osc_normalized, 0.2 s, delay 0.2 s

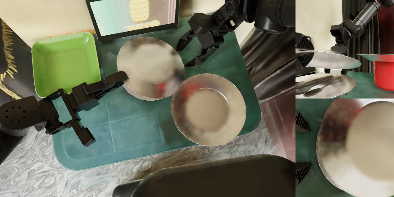R 471 -149 21, -13 56 -82, 97 22 0, 57. L 405 64 119, 31 -95 3, 3 -3 -100, 4. Camera 149 43 783, 26 -5 -96, -20 -98 0

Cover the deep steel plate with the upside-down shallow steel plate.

[0.000, 0.000, 0.000, 0.000, 0.000, 0.000, -0.22, 0.000, 0.010, -0.005, 0.000, 0.000, 0.000, 1.00]
